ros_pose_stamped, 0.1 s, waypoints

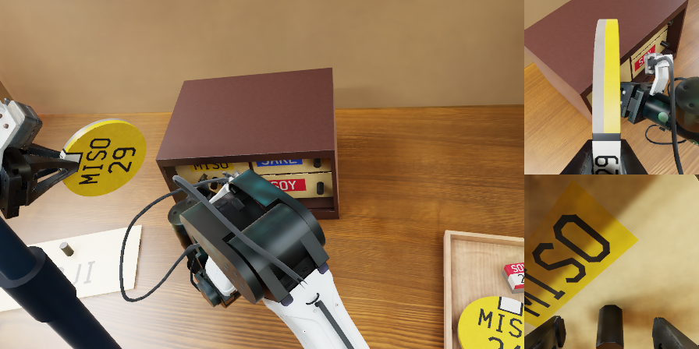R 422 97 94, 97 22 -12, 6 -68 -73, 47. L 252 206 320, 71 -50 -50, -64 -76 -15, 12. Camera -116 -201 700, 66 24 -71, 18 -97 -16
right_pose: {position: {x: 0.4215, y: 0.0973, z: 0.0939}, orientation: {x: -0.715, y: 0.222, z: -0.573, w: 0.333}}
right_gripper: {position: 0.0467}
left_pose: {position: {x: 0.2520, y: 0.2063, z: 0.3199}, orientation: {x: 0.800, y: -0.330, z: 0.488, w: 0.110}}
left_gripper: {position: 0.0117}

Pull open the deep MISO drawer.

right_pose: {position: {x: 0.4208, y: 0.0972, z: 0.0921}, orientation: {x: -0.724, y: 0.211, z: -0.572, w: 0.324}}
right_gripper: {position: 0.0459}
left_pose: {position: {x: 0.2523, y: 0.2060, z: 0.3192}, orientation: {x: 0.801, y: -0.329, z: 0.487, w: 0.110}}
left_gripper: {position: 0.0000}
